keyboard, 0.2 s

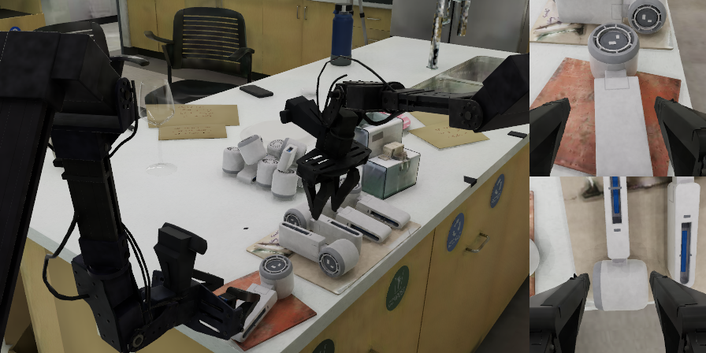R 104 465 863, -16 98 14, 72 2 70, 45. L -43 507 691, 59 26 76, 79 0 -61, 63. Camera 577, 0 42 91, 100 0 0

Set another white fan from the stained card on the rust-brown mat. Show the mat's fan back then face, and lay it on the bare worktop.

R> a4 f22 w3 i1 q1 L> d3 f14 w1 q2
